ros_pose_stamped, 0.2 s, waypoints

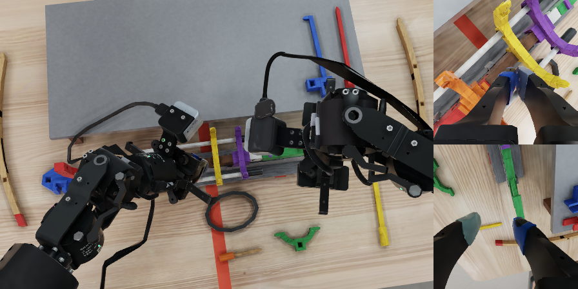R 282 -140 149, 10 -4 -99, 97 -21 11, 35. L 302 15 70, 19 -58 -79, -64 -68 35, 0. Camera 130 14 824, 26 -3 -97, -12 -99 0
right_pose: {position: {x: 0.2816, y: -0.1402, z: 0.1494}, orientation: {x: 0.779, y: 0.625, z: 0.028, w: 0.046}}
right_gripper: {position: 0.0353}
left_pose: {position: {x: 0.3021, y: 0.0154, z: 0.0703}, orientation: {x: 0.896, y: -0.302, z: 0.195, w: 0.259}}
left_gripper: {position: 0.0000}

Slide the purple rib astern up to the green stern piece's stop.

right_pose: {position: {x: 0.2722, y: -0.1332, z: 0.1536}, orientation: {x: 0.789, y: 0.611, z: 0.066, w: 0.011}}
right_gripper: {position: 0.0356}
left_pose: {position: {x: 0.3074, y: 0.0076, z: 0.1023}, orientation: {x: 0.891, y: -0.303, z: 0.207, w: 0.266}}
